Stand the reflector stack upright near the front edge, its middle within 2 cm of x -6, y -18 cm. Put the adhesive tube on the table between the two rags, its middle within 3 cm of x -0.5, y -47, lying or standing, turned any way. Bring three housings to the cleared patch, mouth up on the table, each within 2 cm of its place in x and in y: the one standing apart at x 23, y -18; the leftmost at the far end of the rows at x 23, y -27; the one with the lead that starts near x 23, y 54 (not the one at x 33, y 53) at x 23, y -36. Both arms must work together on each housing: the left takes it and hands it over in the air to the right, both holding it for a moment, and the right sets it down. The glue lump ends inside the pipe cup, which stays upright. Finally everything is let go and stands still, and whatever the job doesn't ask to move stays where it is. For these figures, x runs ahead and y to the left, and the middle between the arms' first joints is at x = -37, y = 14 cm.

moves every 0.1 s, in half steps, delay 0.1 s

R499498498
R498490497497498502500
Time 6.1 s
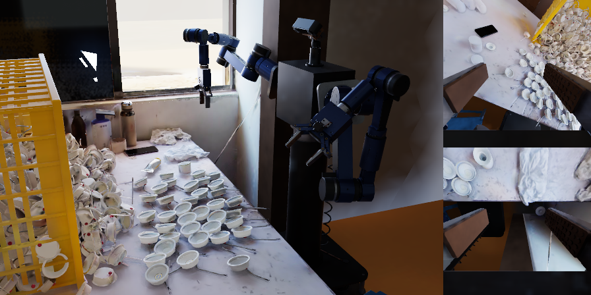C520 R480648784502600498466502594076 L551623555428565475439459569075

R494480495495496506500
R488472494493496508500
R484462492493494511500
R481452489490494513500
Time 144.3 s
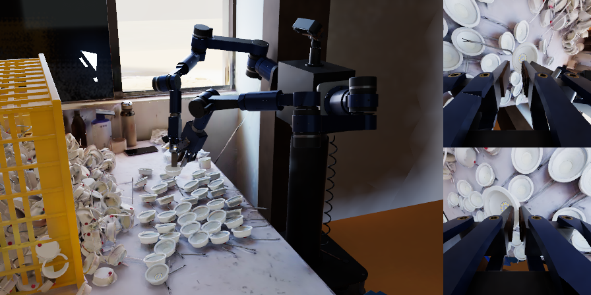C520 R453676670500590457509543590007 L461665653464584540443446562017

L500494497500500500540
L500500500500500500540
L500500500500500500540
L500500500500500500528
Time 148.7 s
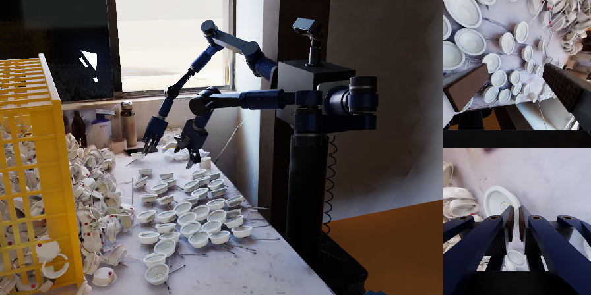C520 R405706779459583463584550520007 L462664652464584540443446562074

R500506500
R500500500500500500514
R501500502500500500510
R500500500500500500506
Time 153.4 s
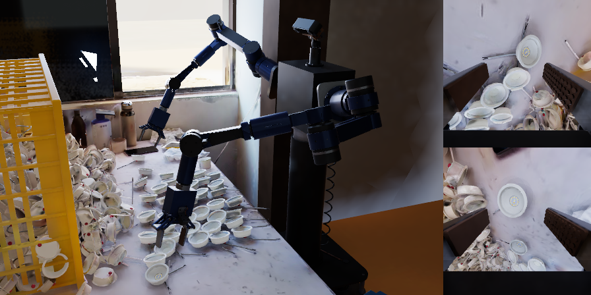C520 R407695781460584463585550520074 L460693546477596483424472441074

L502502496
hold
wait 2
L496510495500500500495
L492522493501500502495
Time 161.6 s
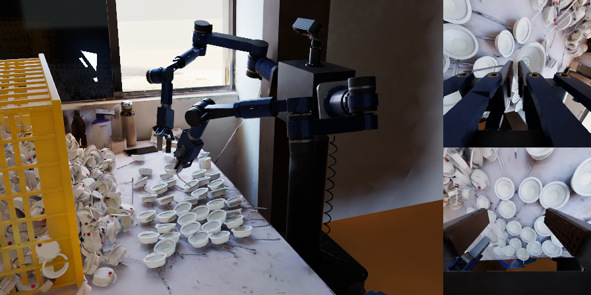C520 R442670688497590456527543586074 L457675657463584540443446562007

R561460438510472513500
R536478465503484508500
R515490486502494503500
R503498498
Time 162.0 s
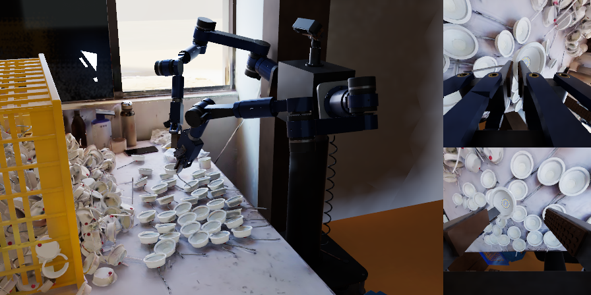C520 R453663677497592461508539592074 L457675657463584540443446562007

hold
hold
hold
R498510494500500500495
R500518490499500498495
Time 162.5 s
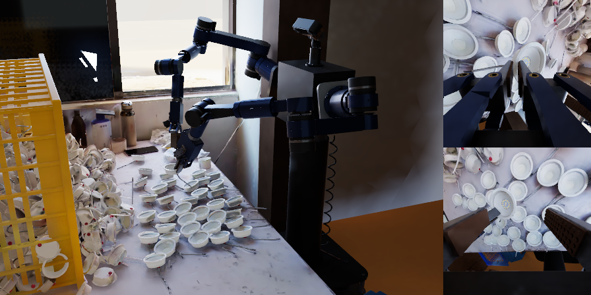C520 R453663676497592461508539592074 L457675657463584540443446562007

R501520492499500498494
R498520491500500500494
R501516492500500500494
R501514492499500498494
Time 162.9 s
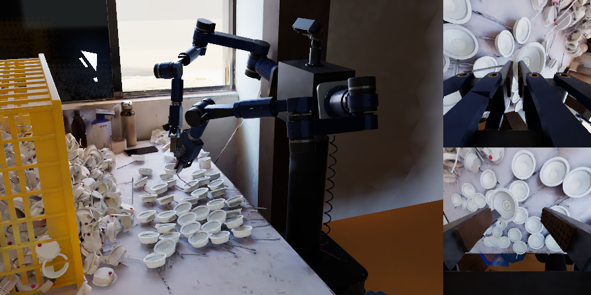C520 R453666674497592461508539592066 L457675657463584540443446562007

R499514493500500497494
R501512494502500499494
R501510494500500500494
R499510496500500500494
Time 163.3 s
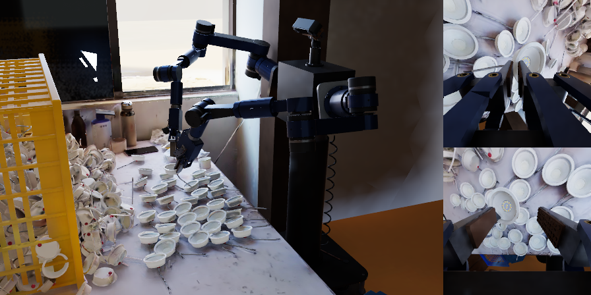C520 R453669672498592461508539592057 L457675657463584540443446562007

R500508497500500500494
R500506497500500500494
R500508497500500500494
R500508497500500500494
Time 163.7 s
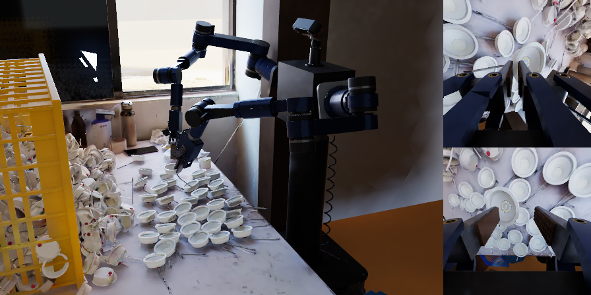C520 R453670672498592461508539592049 L457675657463584540443446562007

R500506497500500500494
R500506497500500500494
R500506497500500500494
R500504497500500500494
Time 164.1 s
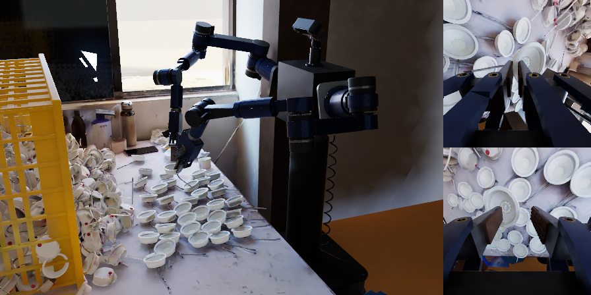C520 R453672671498592461508539592040 L457675657463584540443446562007

R499504498500500500494
R499504498500500500494
R502504499500500500494
R502504499500500500494
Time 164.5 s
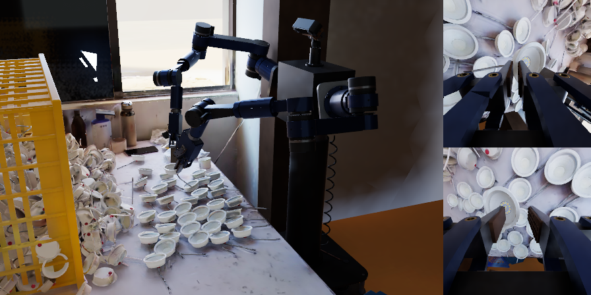C520 R453673671498592461508539592032 L457675657463584540443446562007

R499506498500500500494
R500506497500500500494
R500504497
R499504498
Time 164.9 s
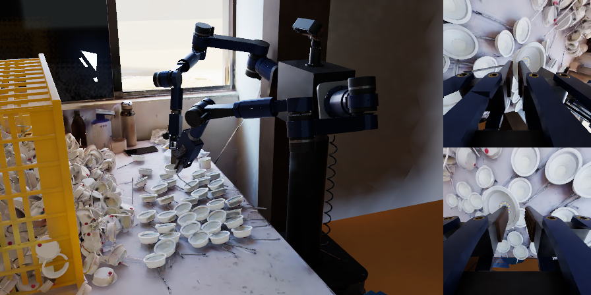C520 R453674670498592461508539592024 L457675657463584540443446562007

R502504499
hold
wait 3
R500502500499500498500
R500504500499500496500
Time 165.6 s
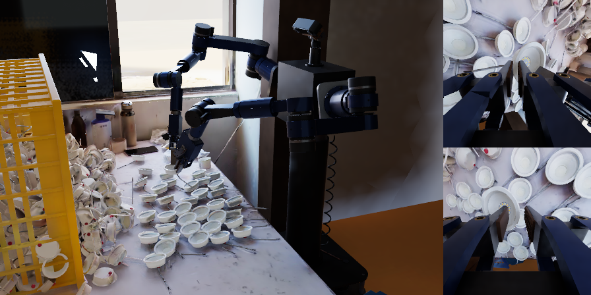C520 R453674670498592461508539592023 L457675657463584540443446562007

R500504500
R497504500498500497500
R502506499
R500506500499500496500
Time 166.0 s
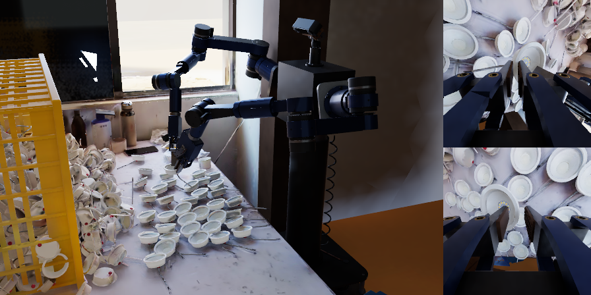C520 R453675670500592460509540591023 L457675657463584540443446562007

hold
hold
hold
R500500500500500500495
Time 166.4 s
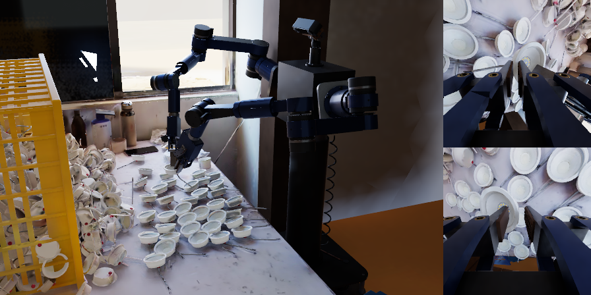C520 R453676670501591460510540591023 L457675657463584540443446562007

R500500500500500500495
R500500500500500500494
R500500500500500500494
R500500500500500500494
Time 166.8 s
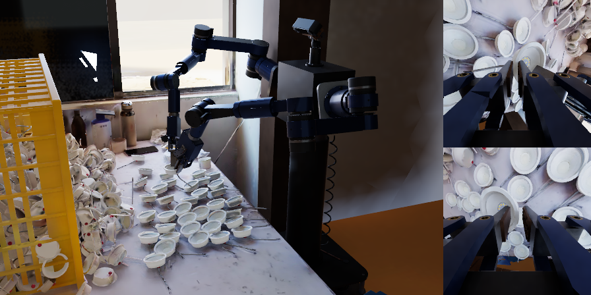C520 R453676670501591460510540591016 L457675657463584540443446562007

R500500500500500500495
R500500500500500500495
R500500500500500500495
R500500500500500500495
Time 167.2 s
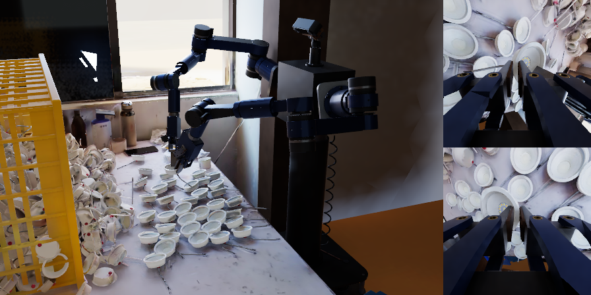C520 R453676670501591459510540591008 L457675657463584540443446562007

R500500500500500500495
R500500500500500500495
R500500500500500500507
hold
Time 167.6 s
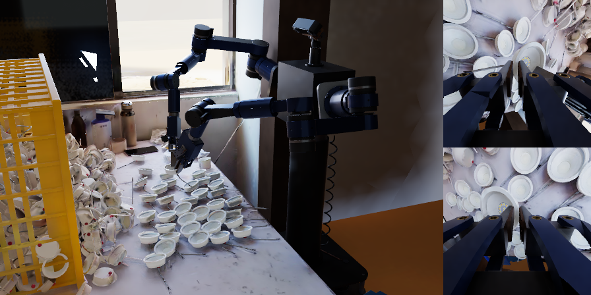C520 R453676670501591459509540591007 L457675657463584540443446562007

hold
hold
L500500500500500500514
L500500500500500500512
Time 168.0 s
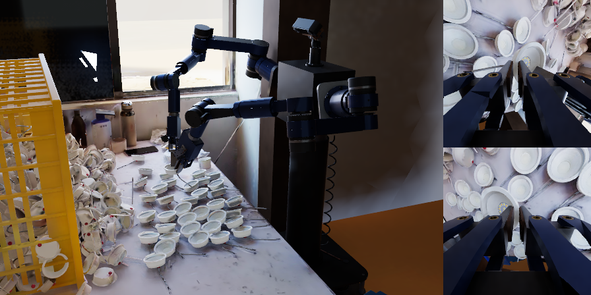C520 R453676670501591459509540591008 L457675657463584540443446562008

L500500500500500500508
hold
hold
hold
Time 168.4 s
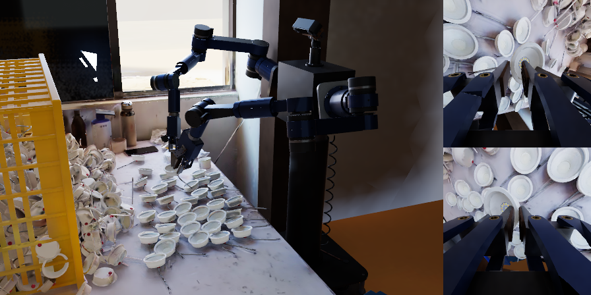C520 R453676670501591459509540591007 L457675657463584540443446562017

L504490495
L510480490
L510476487
L509476488
L505484494
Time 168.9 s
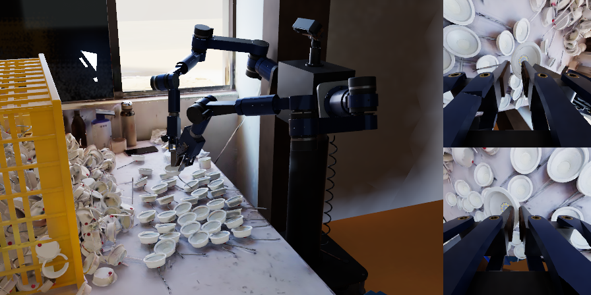C520 R453676670501591459509540591007 L459671656463584540444446562017

L507484492
L509480488
L509476488
L509476488
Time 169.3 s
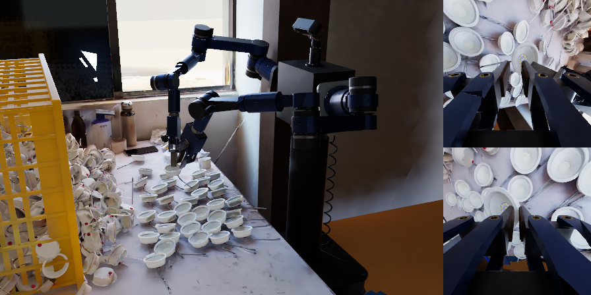C520 R453676670501591459509540591007 L461667654463584540444446562017

L505484491
L502494496500500500540
L500500500500502500540
L500500500500500500540
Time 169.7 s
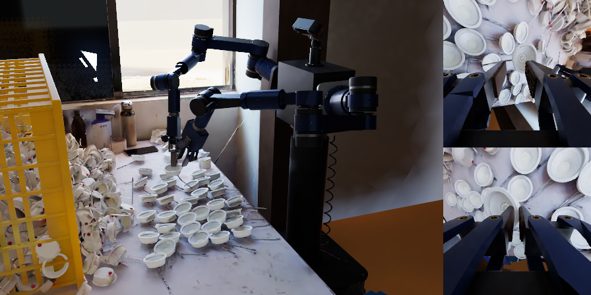C520 R453676670501591459509540591007 L462664652464584541444445562038

L501500502500500500528
L500500500500500500516
L500500500500500500507
hold
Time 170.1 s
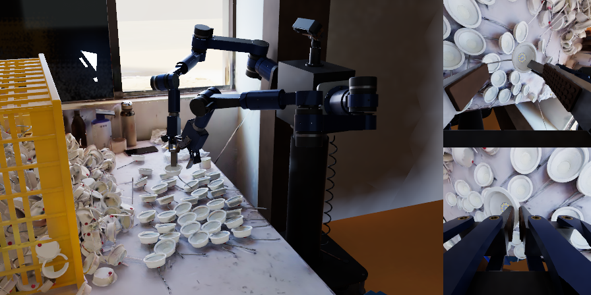C520 R453676670501591459509540591007 L462664652464584541444445562073

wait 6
R495502504500502500500
R484508515500510500500
R466514531500518500500
R451520548500524500500
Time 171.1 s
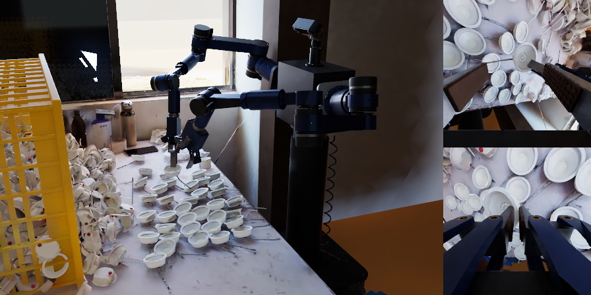C520 R451677672500591460514540591007 L462664652464584541444445562074

R439526562499532498500
R431532577499538498500
R426534591499542498500
R427534602497546500500
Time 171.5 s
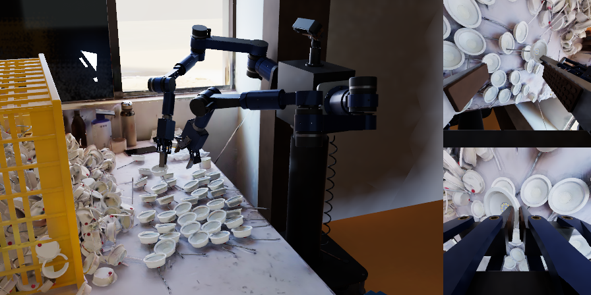C520 R437683686490591460538541583007 L462664652464584541444445562074

R428532612496550501500
R434532617494548499500
R437528625493548501500
R449526623493546501500
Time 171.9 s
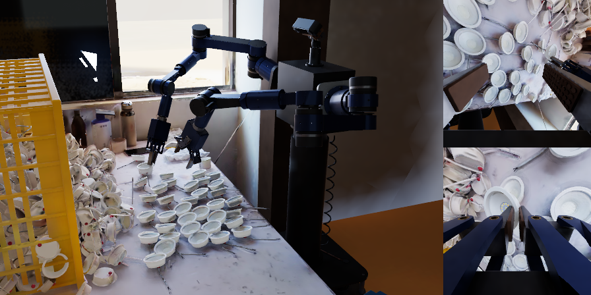C520 R422690709475589462565544562007 L462664652464584541444445562074

R455520624491544502500
R466516615490542500500
R476514612490538500500
R480508602491536502500
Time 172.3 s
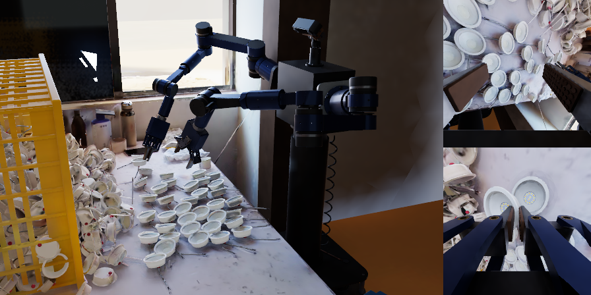C520 R414694734463586466581548533007 L462664652464584541444445562074

R491506586493530501500
R495504572493524501500
R498502560494520502500
R500500543496514501500
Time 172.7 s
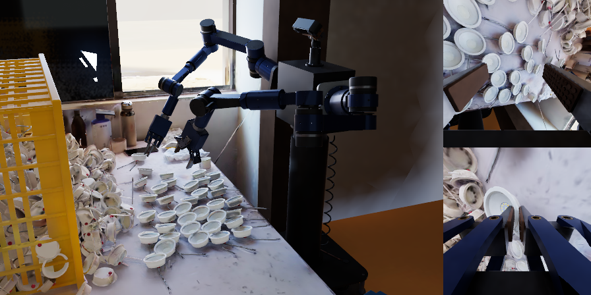C520 R412695751455584469586550511007 L462664652464584541444445562074

R500500523497506500500
R499500508
hold
hold
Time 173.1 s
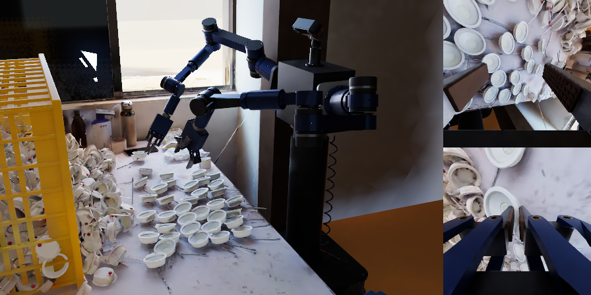C520 R411695756454583470586550507007 L462664652464584541444445562074

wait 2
R500512500
R500524500
R500528503
R501530502
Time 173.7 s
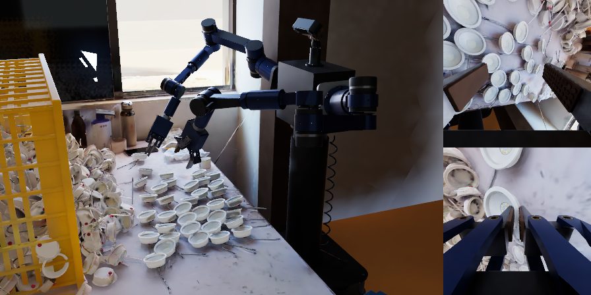C520 R411698756454583470586550506007 L462664652464584541444445562074

R503530500
R503528500
R500520500
R500520500
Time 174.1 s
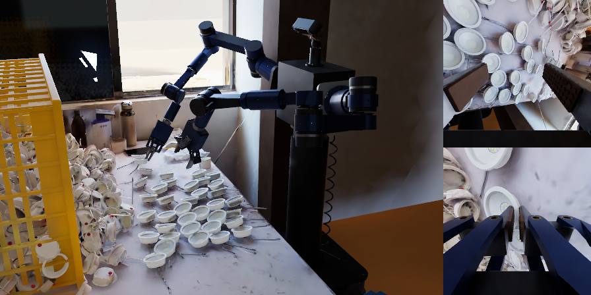C520 R412704756454583470586550507007 L462664652464584541444445562074

R500526500
R503516500
R503504500
R500500500500500500514
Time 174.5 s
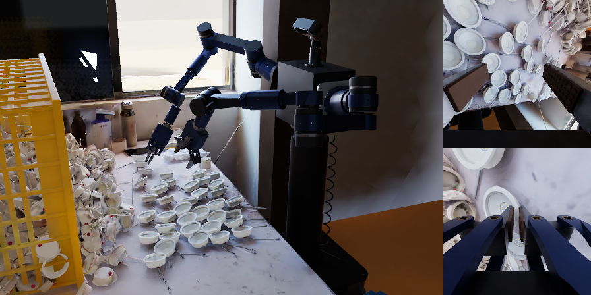C520 R411707756453583470586551506007 L462664652464584541444445562074

R500500500500500500510
R500500500500500500506
hold
hold
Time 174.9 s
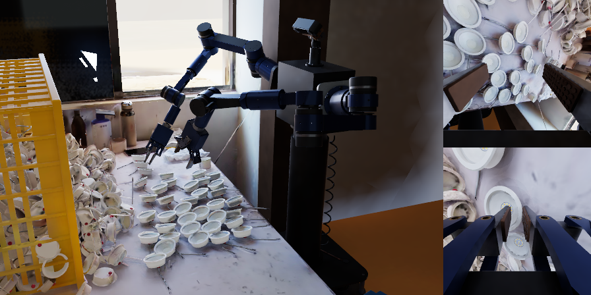C520 R411707756453583470586551506016 L462664652464584541444445562074

hold
R504490502
R508478504
R509474505
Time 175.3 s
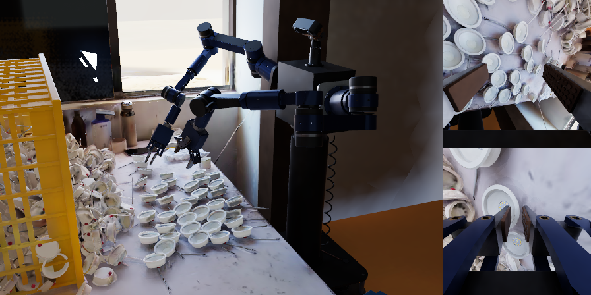C520 R413707756454583470586550507016 L462664652464584541444445562074

R508474507
R505478506
R502476503
R500474503
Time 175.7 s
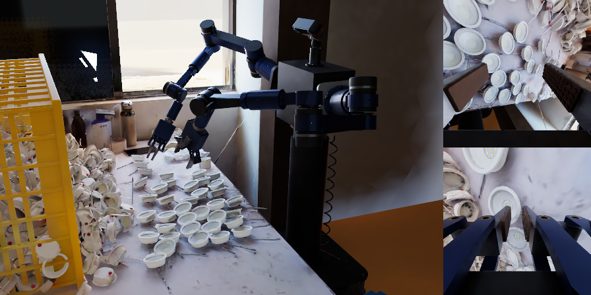C520 R414702758454584470586550507016 L462664652464584541444445562074

R498472501
R500472500
R499474498
R497486500500500500540
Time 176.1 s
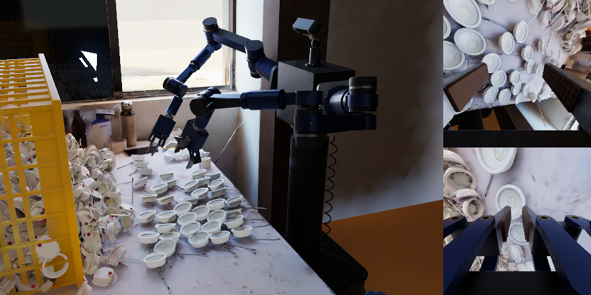C520 R415696758454584470586550507016 L462664652464584541444445562074

R498498501500500500540
R500500500500500500540
R500500500500500500529
R500500500500500500517
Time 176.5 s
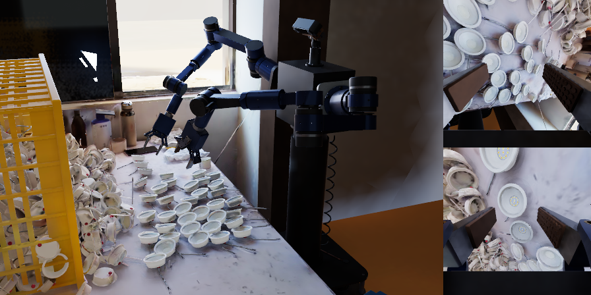C520 R415695758454584470586550507063 L462664652464584541444445562074

R500500500500500500507
hold
hold
hold
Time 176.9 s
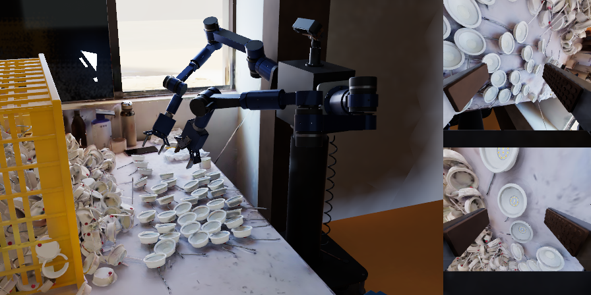C520 R415695758454584470586550507074 L462664652464584541444445562074

hold
hold
hold
hold
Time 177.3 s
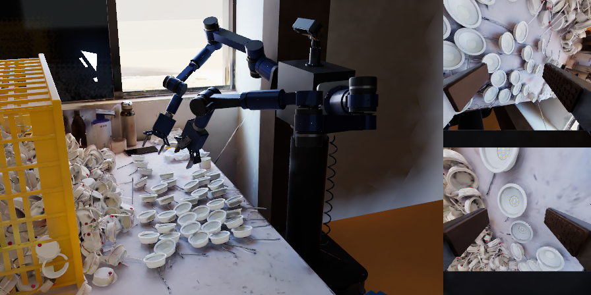C520 R415695758454584470586550507074 L462664652464584541444445562074

hold
hold
hold
hold
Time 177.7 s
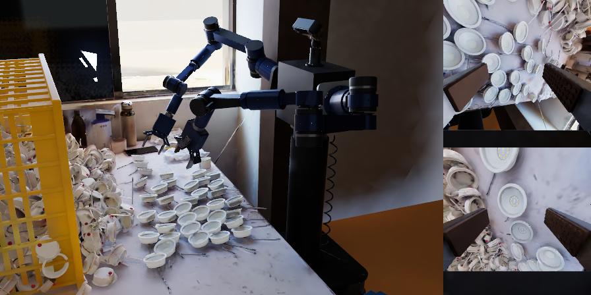C520 R415695758454584470586550507074 L462664652464584541444445562074

hold
hold
hold
hold
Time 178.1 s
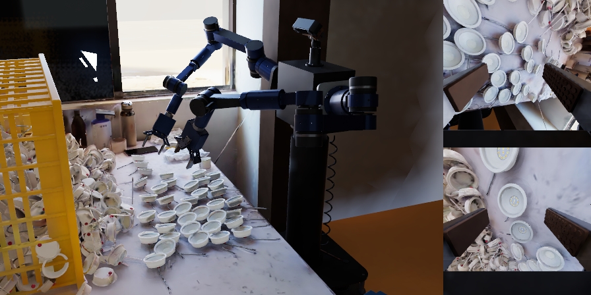C520 R415695758454584470586550507074 L462664652464584541444445562074

done
